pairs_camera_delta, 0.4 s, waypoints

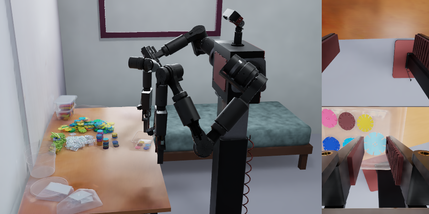R -78 117 1943, -3 94 34, 16 -34 93, 28. L -8 212 1487, -4 93 35, -10 -35 93, 86. Camera 855, 0 -94 -34

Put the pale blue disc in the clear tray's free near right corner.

R: position x=+9 y=+15 z=+5 rotation rx=+0.0 ry=+0.0 rz=+0.1 grip=-1 | L: position x=+0 y=+0 z=+0 rotation rx=+0.0 ry=+0.0 rz=-0.1
